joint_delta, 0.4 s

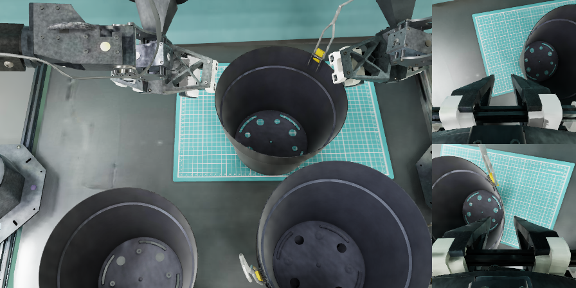R joints -17 -27 39 -19 55 70, 139 -206 199, 38 29 -88, 24 -95 -21, 38. L joints 5 -2 11 25 67 -83, 113 81 223, 40 -21 -89, -20 -97 14, 27. Camera -275 16 767, 45 1 -89, -1 -100 -2

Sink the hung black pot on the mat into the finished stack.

R496502501500494496501 L500500500501500500501
